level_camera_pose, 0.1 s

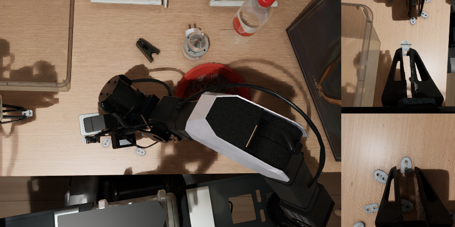R -85 823 59, -59 80 -10, -16 0 99, 19. L -219 676 74, 71 69 9, 11 2 -99, 8. Camera 850, 8 99 11, 100 -8 0
R479706265441580490484500599019 L445669268571569509511502401008

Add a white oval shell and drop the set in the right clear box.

R479707265440579488481500598020 L444668269571570507509501400003
